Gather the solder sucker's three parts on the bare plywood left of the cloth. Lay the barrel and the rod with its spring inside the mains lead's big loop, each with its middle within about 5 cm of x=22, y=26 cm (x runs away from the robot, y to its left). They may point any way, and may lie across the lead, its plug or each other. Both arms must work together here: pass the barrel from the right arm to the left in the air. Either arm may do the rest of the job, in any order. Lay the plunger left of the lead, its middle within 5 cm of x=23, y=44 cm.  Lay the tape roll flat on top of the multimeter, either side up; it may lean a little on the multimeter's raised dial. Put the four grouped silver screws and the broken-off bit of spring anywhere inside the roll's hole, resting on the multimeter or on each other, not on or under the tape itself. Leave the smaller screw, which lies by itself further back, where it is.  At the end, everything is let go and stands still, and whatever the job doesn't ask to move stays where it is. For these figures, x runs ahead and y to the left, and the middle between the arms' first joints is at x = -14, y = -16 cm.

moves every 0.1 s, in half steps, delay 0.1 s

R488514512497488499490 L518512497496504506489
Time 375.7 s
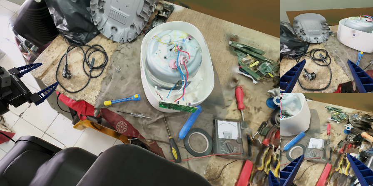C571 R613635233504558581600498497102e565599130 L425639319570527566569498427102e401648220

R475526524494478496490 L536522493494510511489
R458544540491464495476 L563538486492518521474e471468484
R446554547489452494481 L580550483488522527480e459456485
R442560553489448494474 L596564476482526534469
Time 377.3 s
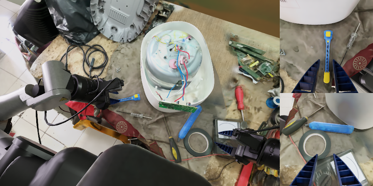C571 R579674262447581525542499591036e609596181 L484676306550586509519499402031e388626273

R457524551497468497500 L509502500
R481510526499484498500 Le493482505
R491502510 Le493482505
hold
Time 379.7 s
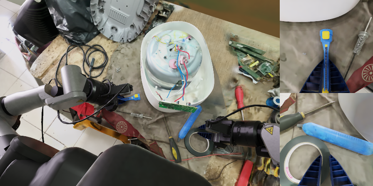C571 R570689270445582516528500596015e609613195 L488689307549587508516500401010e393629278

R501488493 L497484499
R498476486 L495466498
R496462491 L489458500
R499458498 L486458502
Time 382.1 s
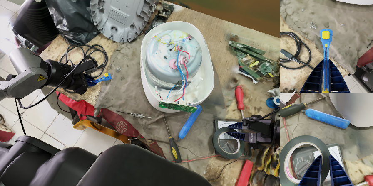C571 R596676268444581517528500596015e610605197 L451674327545587521543500410010e378611263

R517530499 L387502577500468500491
R502518499 L389502576500468500491e500514491
R500508500 L387502577500466500491
R500504500 L391498580501468497491
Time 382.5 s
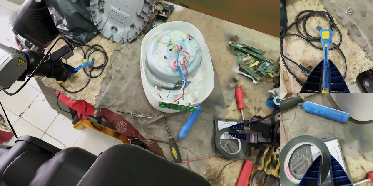C571 R598679268445582517529500596015e610604199 L427675343538587530562500422010e378612261

R500504500e502482504 L391496580501468497491
R500504500e502478506 L391498580502468499491
R505504496 L393500579503470501491
L408514568500474500491
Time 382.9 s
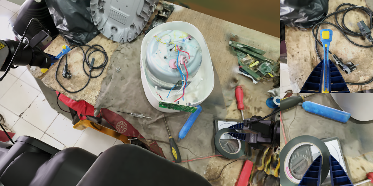C571 R598679268445582517528500596015e611603199 L404675359531587539579500438010e380613266

L423528559500478500491
L461548535502488499491
L493560514
Re502482506 L506556499
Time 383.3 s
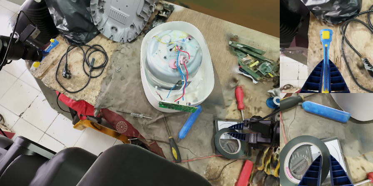C571 R598679268445582517529500596015e611602199 L394684366527587542584500446010e383615272

Re502480506 L504540500
L503518503
L504508500
L503502503
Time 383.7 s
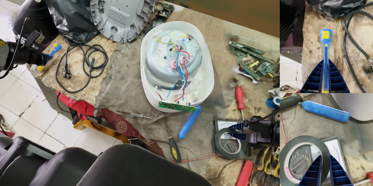C571 R598679268445582517529500596015e611600200 L394688366527587542584500446010e384618272

L503502503
hold
hold
hold
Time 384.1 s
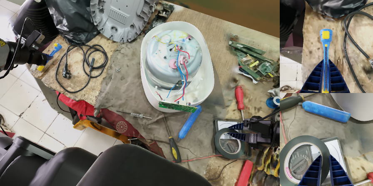C571 R598679268445582516529500596015e611600200 L394689366527586542584500446010e384619272

hold
hold
hold
R501500502500500500514 L500500500500500500516
R501500502500500500514 L500500500500500500516
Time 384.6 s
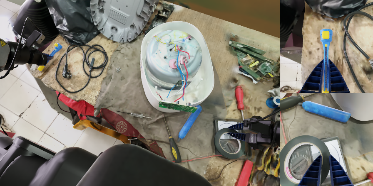C571 R598679268445582517529500596016e611600200 L395689366527586542584500446012e384619272

R500500500500500500512 L500500500500500500513
hold
hold
hold
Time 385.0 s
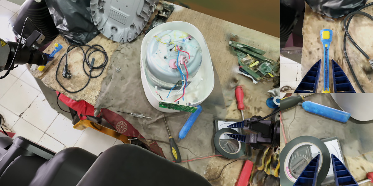C571 R598679268445582516528500596028e611598199 L395688366527586542584500446025e384617272

hold
R497476499501498497500 L500474500
R496454500 L500450500
R472452497511480486507 L529438476500510500509
R448466492520464476507 L562446451500520500509
R434484487524456470511 L590472426499532498506
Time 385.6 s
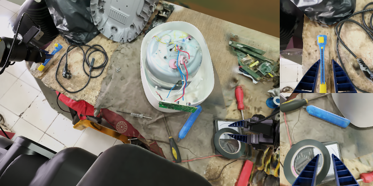C571 R593672267451586516516490598033e611593195 L402678362531586541580500440033e381615269

R435498485524456470507 L603490416499536498500
R430502485522456471513 L611502408499538498500
R432502488522458471510 L613502409501538497500
R430502493523458473506 L611502410501538497500
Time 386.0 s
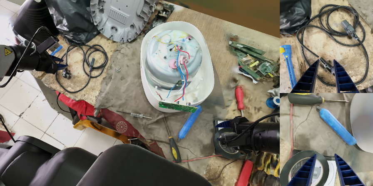C571 R580672266466592519482474595048e611587190 L424677345542585531561499421034e378614261

R429502498522456471500 L612502412499538498500
R427502503522456471500 L612500412499538498500
R425500508523456473500 L615502409499538498500e507520501
R426502510523456473500 L616502410501538497500e511522510
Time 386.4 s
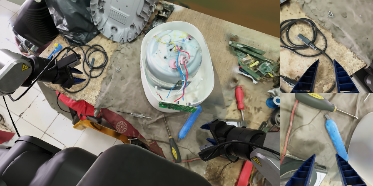C571 R567673267480595526448467579048e611588192 L447677327550585519538499407034e378616260

R429502511521456473500 L618498414500538496500
R439502509517466479500 L617498412500540496500
R452502505513474485500e498546531 L617498412501540497500
R474502500506486493500e497530514 L617498412502540499500
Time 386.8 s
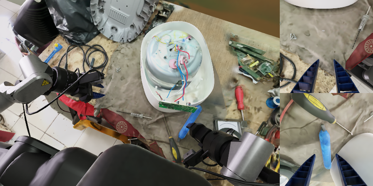C571 R557673269489593535425469559048e611594199 L471677310556583505511498401034e382621266

R488502498 L617498412502540499500
L605498422501536497500e558544562
L595496428500534496500
L569496448501524497500
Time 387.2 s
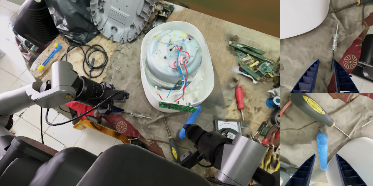C571 R555673269488593535424469557048e611597200 L493677294556582491486499401034e391627277

L548498464502516499500
L523500483500508500500
L508498494e502492510
Le495488504
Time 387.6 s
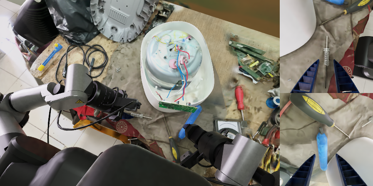C571 R555674269488593535424469557048e611597200 L499677289556582488478500402034e398631282

L496502500
hold
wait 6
R499518503 L504516500
R499538507 L509532500500502500500
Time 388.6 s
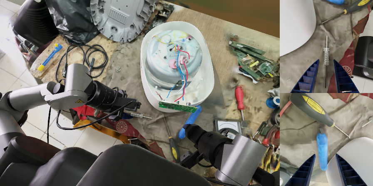C571 R555674270489593536424469557048e611599201 L499678290556582488479500402034e398631282

R496554506 L514546498500504500500
R494558507 L516550497
R493548503 L515542495
R494538501 L511530495
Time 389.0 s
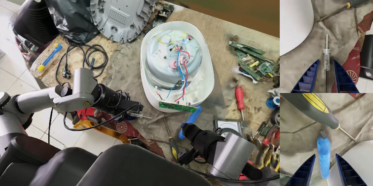C571 R555685271489593535424469557049e610605202 L501687289555582487477500403034e400634281

R496520502500500500460 L507514497499502498466e503502501
R497508499500500500460 L504506498499502498466
R500500500500500500463 L499500503502502499479
R500500500498500501469 L500500504503500501486
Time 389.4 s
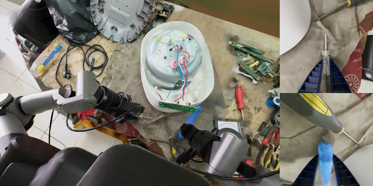C571 R555687272489593535424469557031e610607203 L502689289556582486476499403015e400635280

R500500500500500500469 L501500502501500502486
R500500500500500500469 L501500502500500500486
R500480496 L497482503
R501460493 L494466502
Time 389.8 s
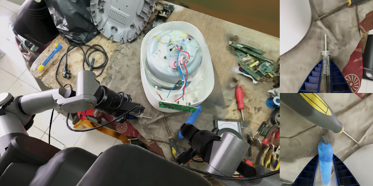C571 R554686270488593534424469558031e610606202 L502688289556582486476499403015e400634281

R506448498 L489458505
R506450498 L487458506
R504468500 L492476506
R504486505 L498492505
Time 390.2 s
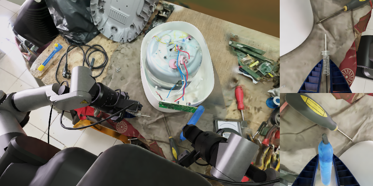C571 R555678269488593534424469557031e611601201 L500681289556582486477499403015e398631282

R503496503
R503498503
R501498502
R501496502
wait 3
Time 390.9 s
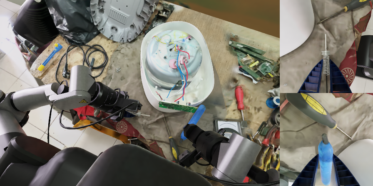C571 R555677269488593534424469558031e611596198 L499680289556582486476499403015e396628282

R515480494500502504490 L480482504500502500490
R530460485499504507490 L463466510
R538438477496514521490 L435470535503520503490
R531426471491522539490 L415476554504536505490
R531428480489528546490 L403488577504544505490
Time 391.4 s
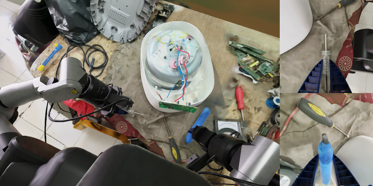C571 R558666264474591531435459564031e610584189 L487675295552583479461501408015e393621283

R523436483488530549490 L406496580504550505490
R511444486487530549490 L408498584504552505490e522464541
R502448490487530549490 L411496582504554505490e532458549
R487458495487530549490 L408498584505552507490
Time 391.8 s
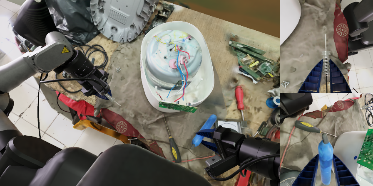C571 R558653261447579531467447578031e605570179 L467675311537585463428502431015e396612290

R477466497487528549490 L409498581507552506490
R461474501486526552490 L401498584508554508490
R455478507485526550490 L400498585506556508490
R445482509484526553490 L397508588506556508490e613424560
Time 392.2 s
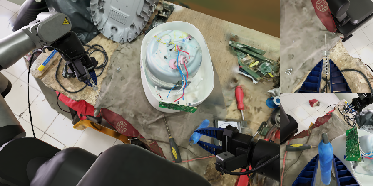C571 R550645262428559537502449586031e605570177 L452675323522587455409503460015e407599300

R443482509486526552490 L385518598509560511490e639448560
R440484508486524554490 L406540584511544510490e613488545
R439484509484524555490 L427554573516530511490e585520531
R439484509484526553490 L461548541511512510490e542532512
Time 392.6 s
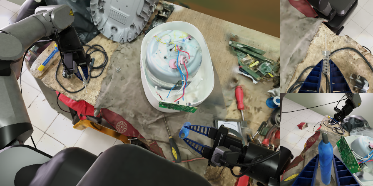C571 R539640265418532547535464586031e607576179 L439682335508589455401501484015e421595307

R438482507484526553490 L491542504
R438484507484524553490 L498526496
R438484507486522552490e505588487 L499512498
R451488504489516540490e501578482 L499504498
